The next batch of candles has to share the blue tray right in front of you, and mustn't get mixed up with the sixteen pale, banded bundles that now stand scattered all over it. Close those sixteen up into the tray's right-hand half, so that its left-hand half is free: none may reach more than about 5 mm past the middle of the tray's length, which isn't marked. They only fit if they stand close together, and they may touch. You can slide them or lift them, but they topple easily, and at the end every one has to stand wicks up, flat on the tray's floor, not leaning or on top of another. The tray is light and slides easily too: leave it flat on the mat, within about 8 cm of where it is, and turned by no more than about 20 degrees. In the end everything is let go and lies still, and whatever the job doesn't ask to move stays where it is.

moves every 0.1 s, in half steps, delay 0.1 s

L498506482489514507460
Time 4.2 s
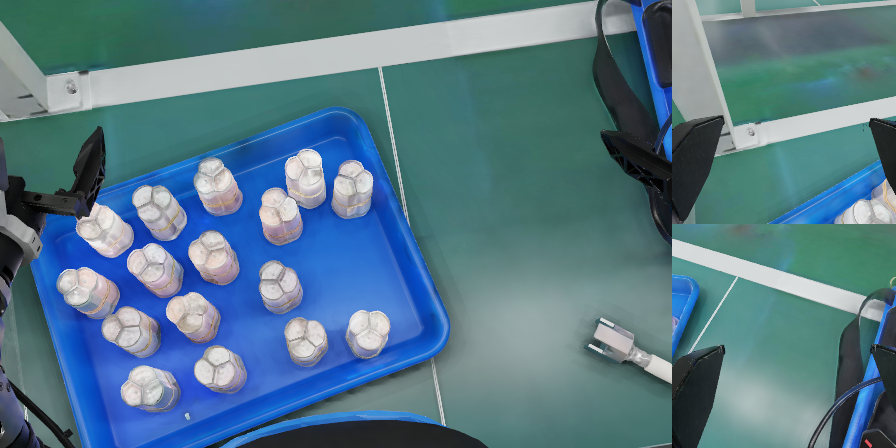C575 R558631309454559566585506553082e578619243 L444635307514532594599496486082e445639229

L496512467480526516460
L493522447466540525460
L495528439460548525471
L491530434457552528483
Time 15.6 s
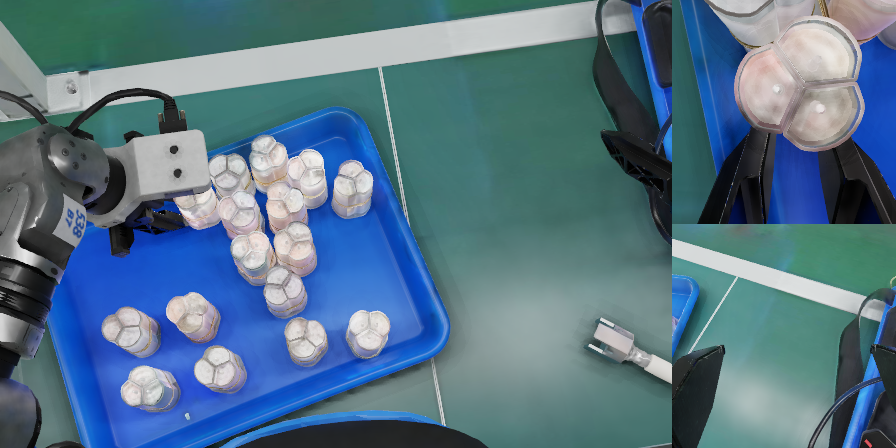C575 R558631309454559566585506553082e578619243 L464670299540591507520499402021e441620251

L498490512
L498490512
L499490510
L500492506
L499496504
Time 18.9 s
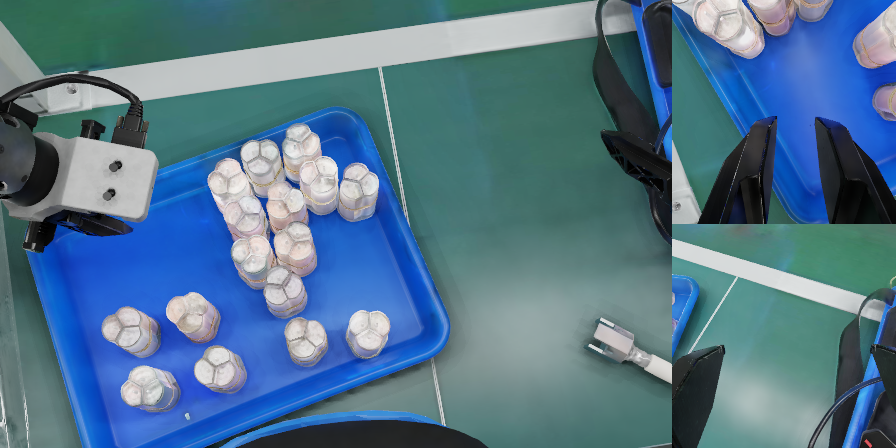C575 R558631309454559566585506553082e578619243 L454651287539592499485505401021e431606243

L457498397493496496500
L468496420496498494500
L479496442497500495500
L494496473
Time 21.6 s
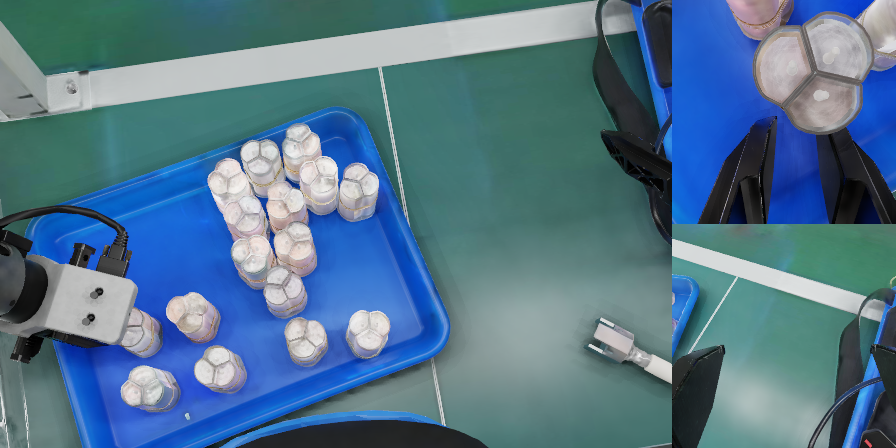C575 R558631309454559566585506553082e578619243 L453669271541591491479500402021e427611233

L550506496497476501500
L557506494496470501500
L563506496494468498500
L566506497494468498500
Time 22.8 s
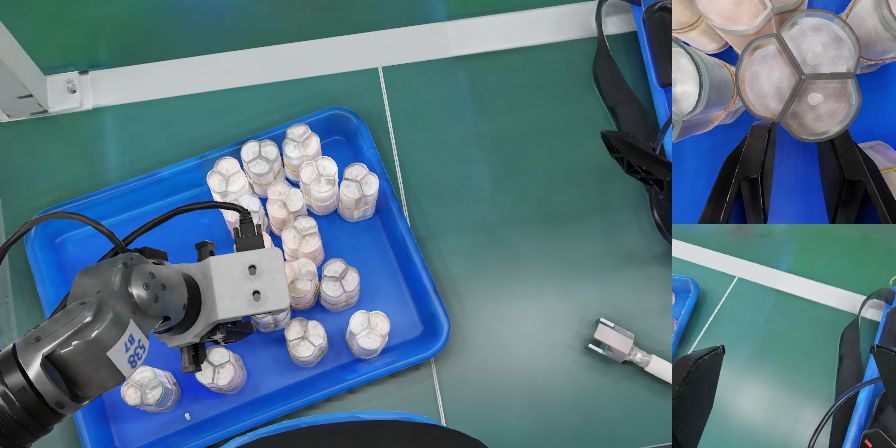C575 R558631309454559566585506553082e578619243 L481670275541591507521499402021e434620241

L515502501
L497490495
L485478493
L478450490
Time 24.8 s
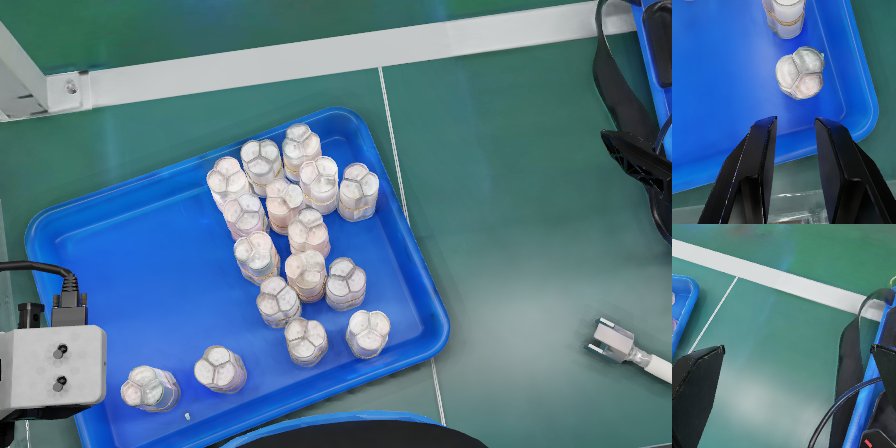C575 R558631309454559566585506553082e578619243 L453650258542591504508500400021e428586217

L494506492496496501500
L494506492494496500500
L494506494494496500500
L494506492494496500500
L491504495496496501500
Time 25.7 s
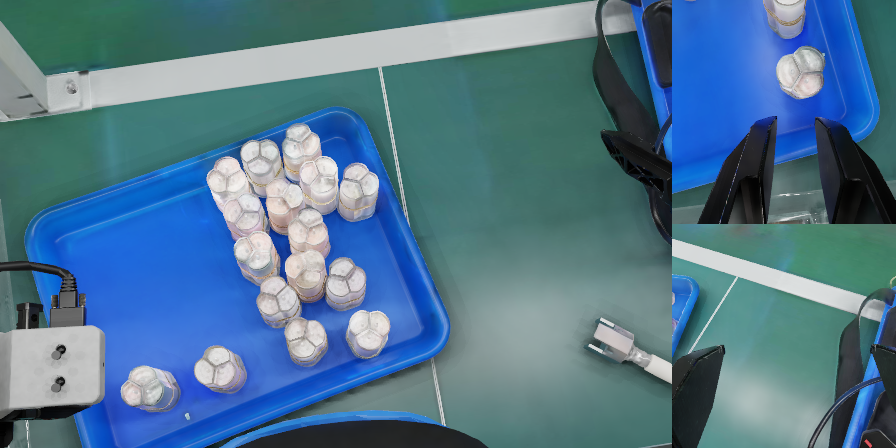C575 R558631309454559566585506553082e578619243 L452650258543590504508501400021e428586217

L494506492494496500500
L492504493495496503500
L494504494496496501500
L494504494496496501500
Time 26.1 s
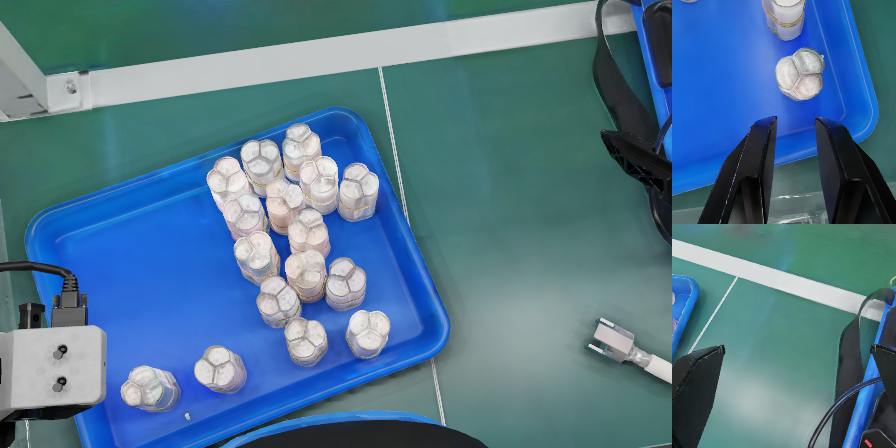C575 R558631309454559566585506553082e578619243 L453650258543590503508500400021e427586217

L489524488496494501500
L484540484496492501500
L484568484495494503500
L487586487495496503500
L491586490496496505500
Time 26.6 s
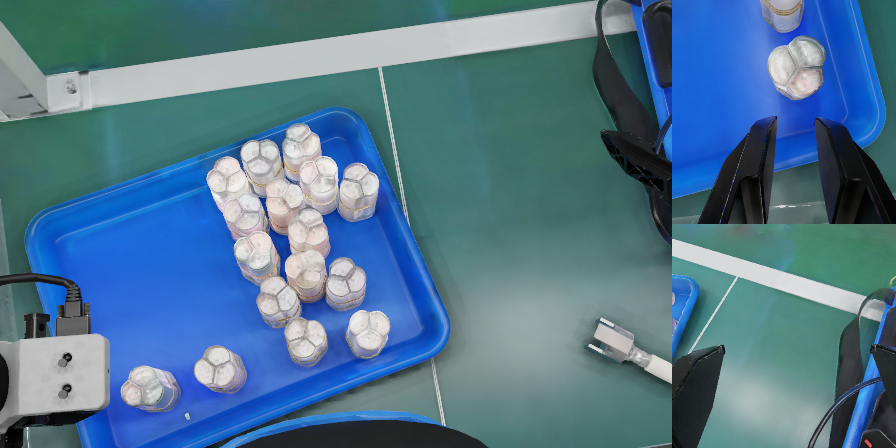C575 R558631309454559566585506553082e578619243 L453659257545589504509500400021e426591218

L489578490496496507500
L499554489496496507500
L512540489494496504500
L521522488494498504500
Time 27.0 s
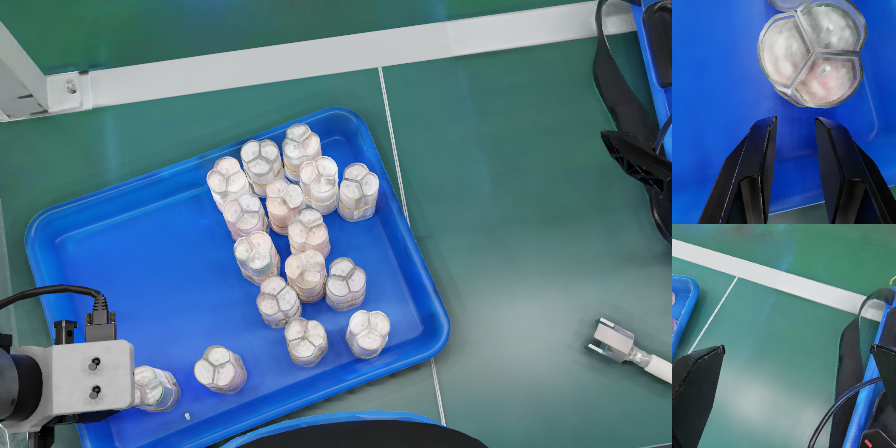C575 R558631309454559566585506553082e578619243 L454669257543590505511500401021e425600220

L531514489495498503500
L539510492494498504500
L549508493493498502500
L555508493493498502500
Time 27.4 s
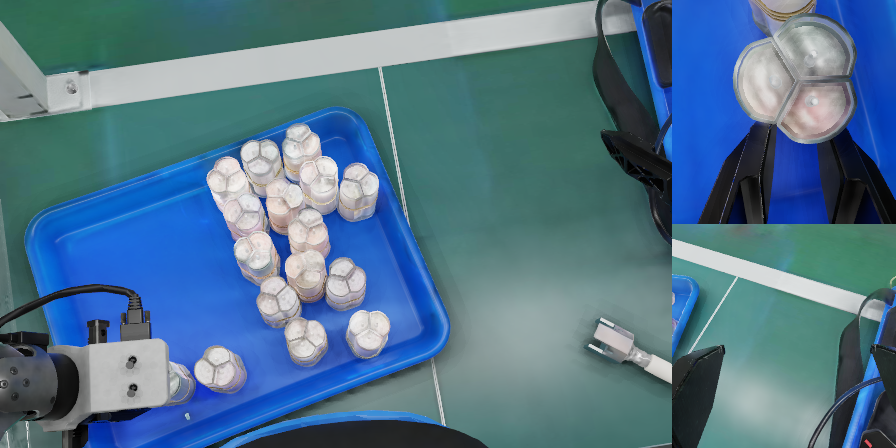C575 R558631309454559566585506553082e578619243 L462669259543590505511501401021e425605222

L557508494492498504500
L559508495494498504500
L558510496494498504500
L554512497494498504500
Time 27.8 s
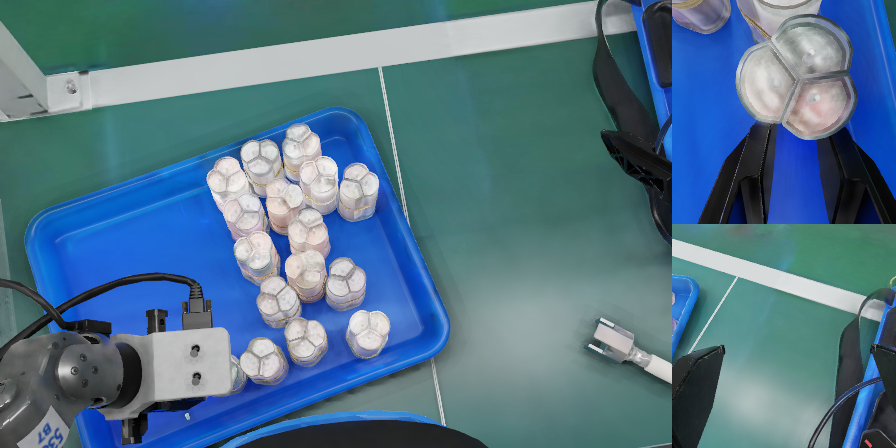C575 R558631309454559566585506553082e578619243 L473669260543590505511500401021e427613228

L555510500494500504500
L545510498494500504500
L538510500494498504500
L528510499494498504500
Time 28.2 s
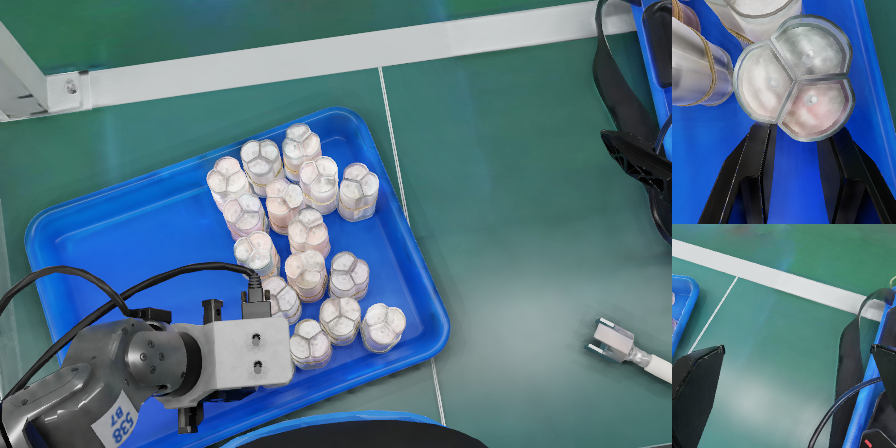C575 R558631309454559566585506553082e578619243 L483670262543590503510499401021e431620235

L525508500
L511510498
L508508496
L492496493
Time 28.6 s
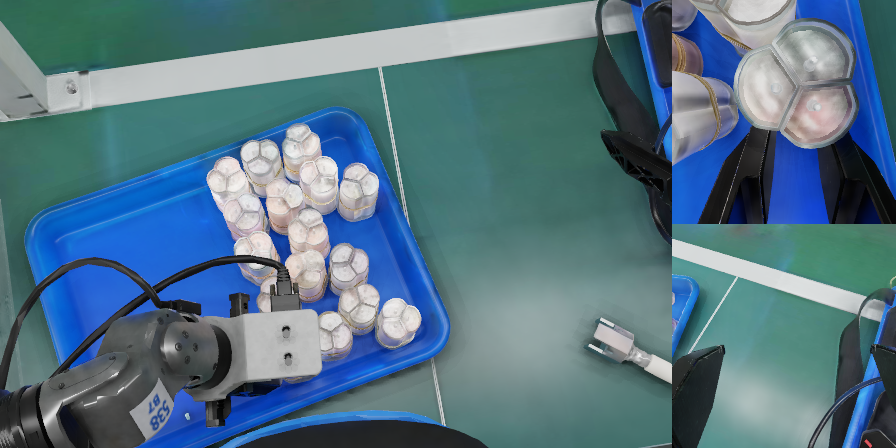C575 R558631309454559566585506553082e578619243 L487670263542591503510498401021e434622239

L483486494
L479458493
L485438489
L483426488497500497500
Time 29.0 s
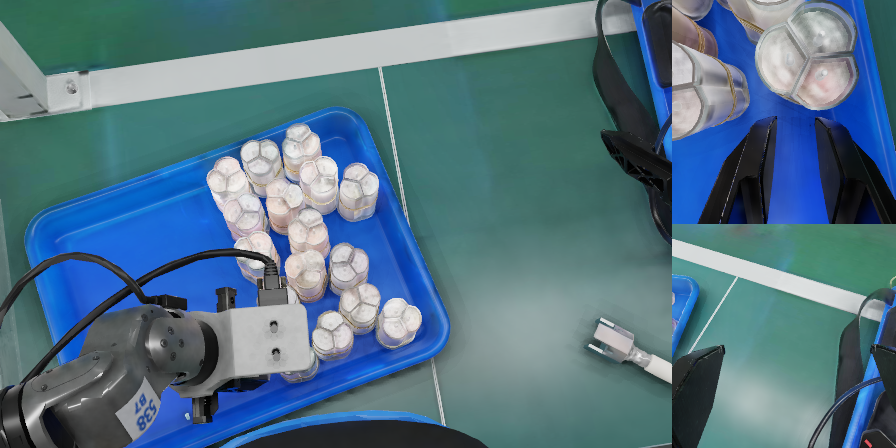C575 R558631309454559566585506553082e578619243 L484663264541591504511500401021e432619238

L481426487496498494500
L473436491496494488500
L467444493498490482500
L450452498499488477500
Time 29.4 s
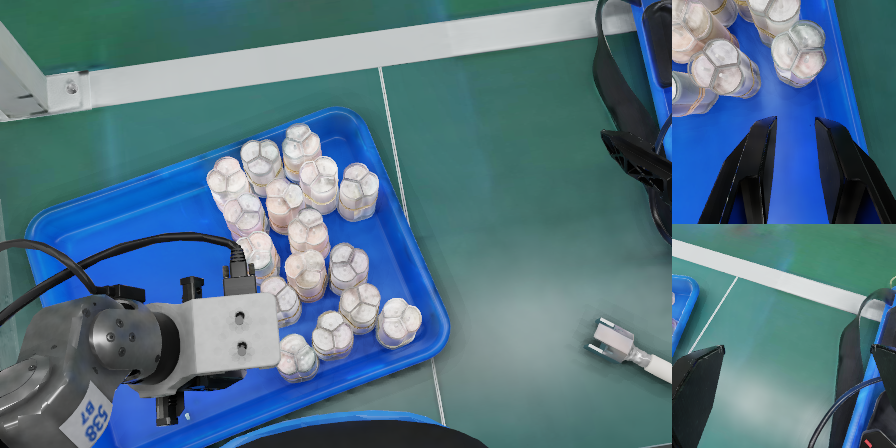C575 R558631309454559566585506553082e578619243 L478652263545589505514498401021e428611233

L441450505503488472500
L446456511507490473500
L458456518510492476500
L479466518511498485500
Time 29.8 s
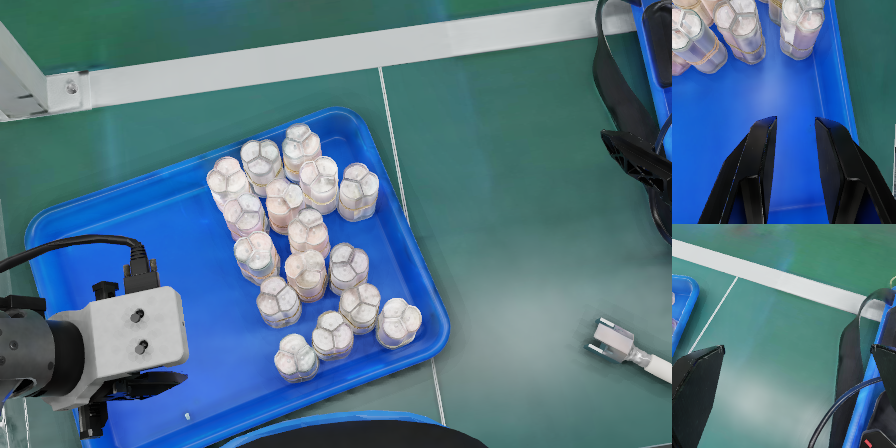C575 R558631309454559566585506553082e578619243 L468646262556582508521495402021e424603220

L491478514507498492500
L497492508
hold
L499504496
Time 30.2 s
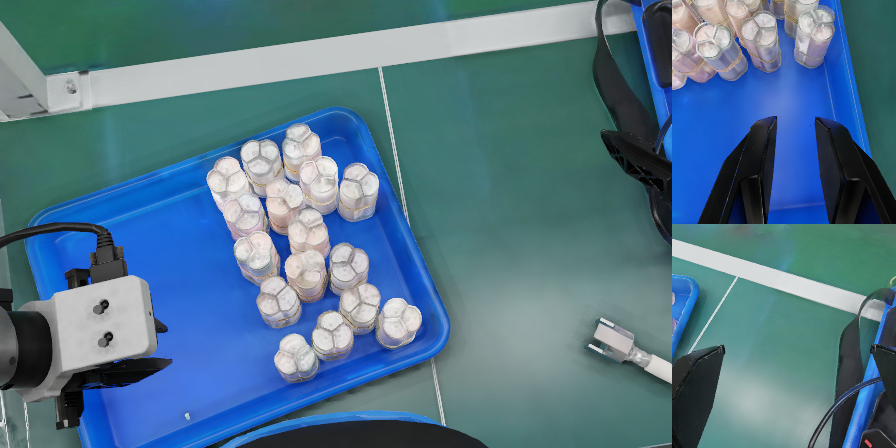C575 R558631309454559566585506553082e578619243 L468643265559580512521499402021e424601218

L498504493
L498504493
L497504495
L497504497
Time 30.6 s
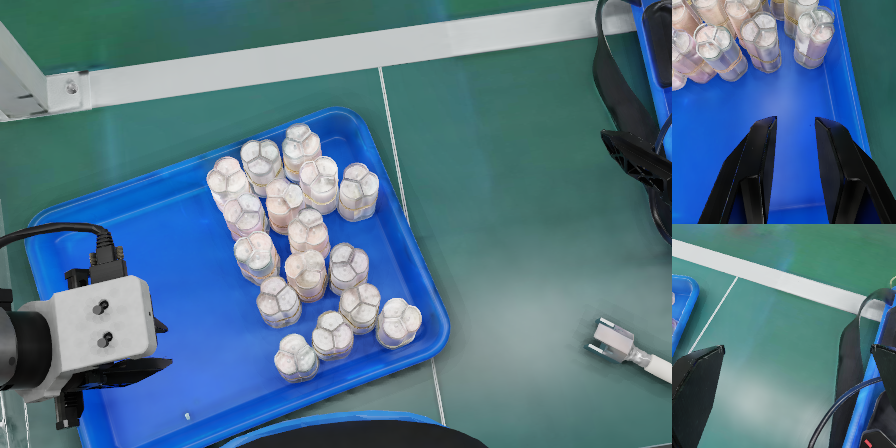C575 R558631309454559566585506553082e578619243 L468643264559580512521499402021e424601218

L497504495
L498506493
L498506493
L497506495
L497506495
L497506495496498501540
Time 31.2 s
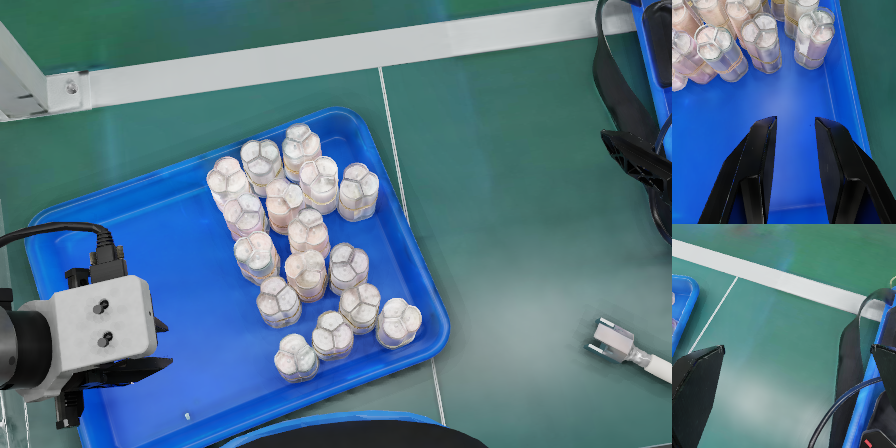C575 R558631309454559566585506553082e578619243 L468643264559580512521499402021e424601218

L497506495496498501540
L497506495496498501540
L496506494496498501530
L496506494496498501517
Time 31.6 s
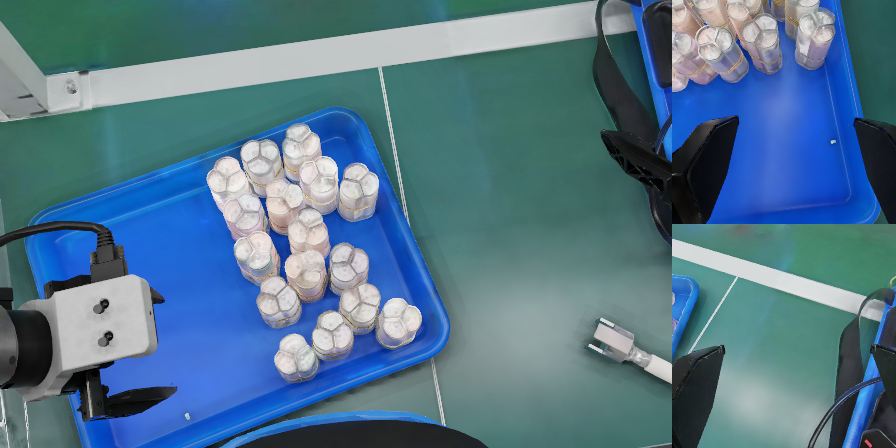C575 R558631309454559566585506553082e578619243 L468643265559580512521499402075e424601218

L496506494496498501507
L497504497
L497504495
L496506494
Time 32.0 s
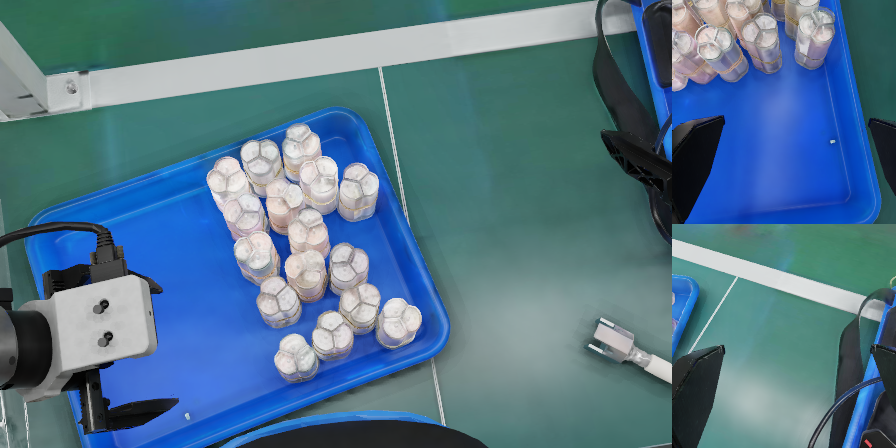C575 R558631309454559566585506553082e578619243 L468643265559580513521500402081e424601218

L496506494494498500500
L495504496
L496506494
L496508492494498500500
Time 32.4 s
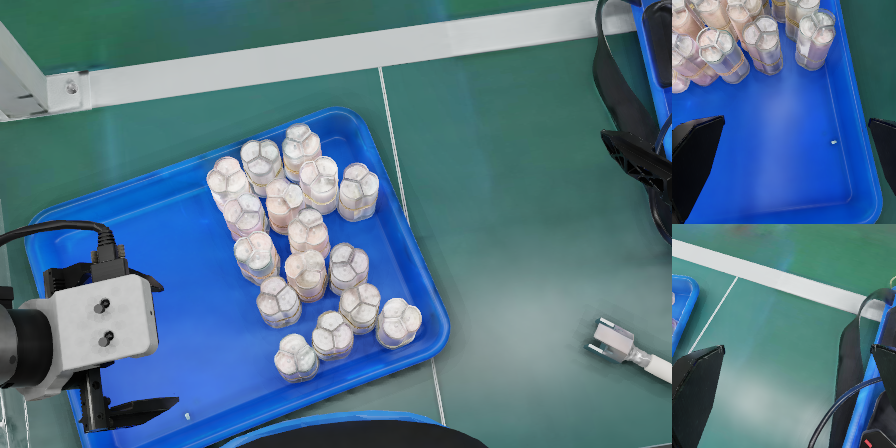C575 R558631309454559566585506553082e578619243 L468643264559580512521499402081e424601218

L497506495
L497504497
L496506494
L496508494
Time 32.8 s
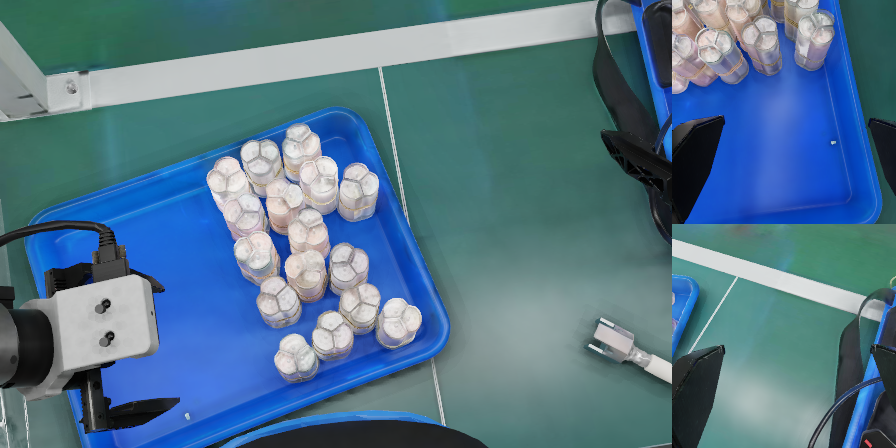C575 R558631309454559566585506553082e578619243 L468643265559580512520500402081e424601218

L496506492
L496506494
L496506494
L495504496
L496506494
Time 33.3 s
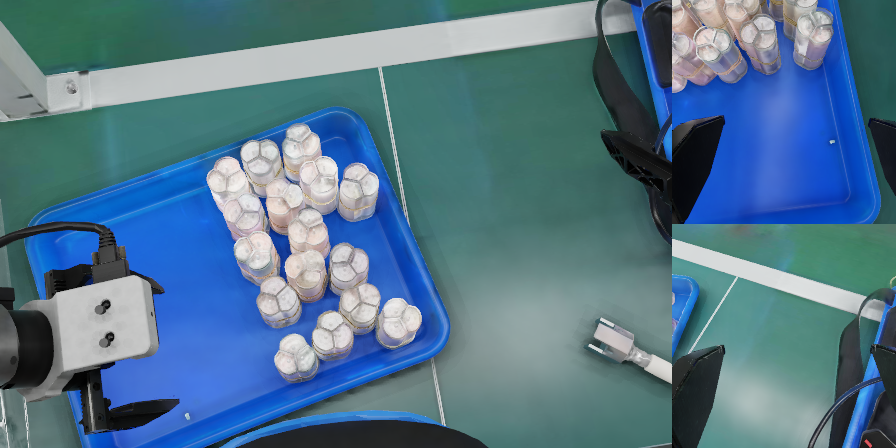C575 R558631309454559566585506553082e578619243 L468643264559580512520499402081e424601218

L497506495
L497506495
L497506495
L496506494
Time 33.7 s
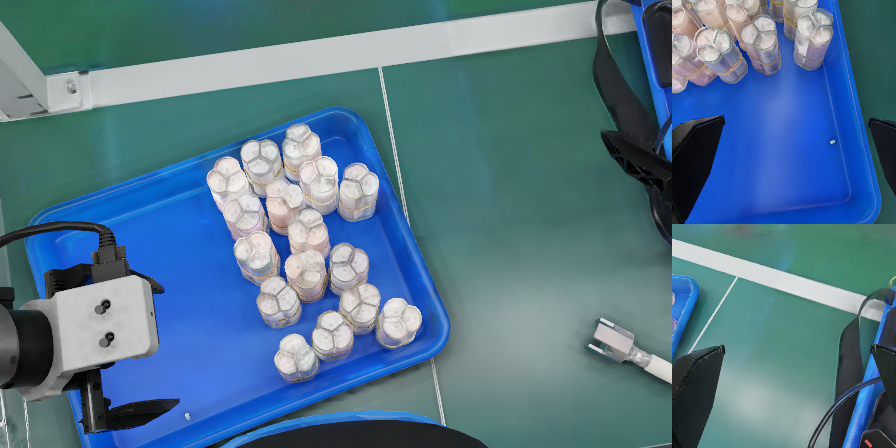C575 R558631309454559566585506553082e578619243 L468643264559580512520499402081e424601218

L496506494
L496506494
L496506494
L496506494
L497504495
L497504497
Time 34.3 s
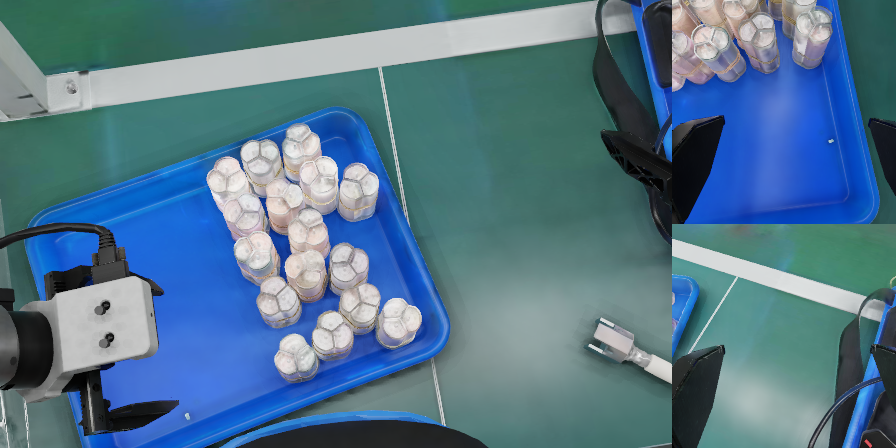C575 R558631309454559566585506553082e578619243 L468643264559580511521499402081e424601218

L499504497
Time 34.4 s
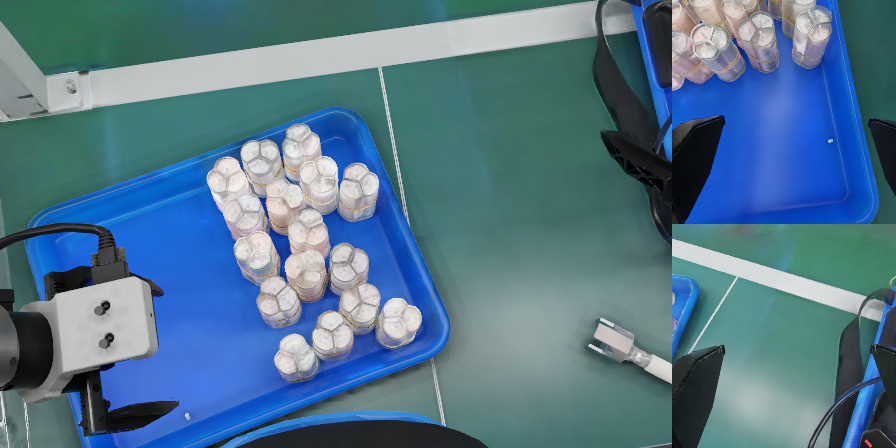C575 R558631309454559566585506553082e578619243 L468643264559580511521499402081e424601218

done
